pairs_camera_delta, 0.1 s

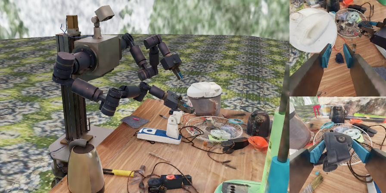R 267 77 1850, 88 47 8, -10 34 -93, 57. L 238 -128 2041, 49 87 -10, -63 27 -73, 26. Camera 846, 0 -94 -34

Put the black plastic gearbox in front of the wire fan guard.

R: position x=-7 y=-11 z=+0 rotation rx=-0.4 ry=+0.3 rz=+0.0 grip=-19 | L: position x=+0 y=+0 z=+0 grip=-2
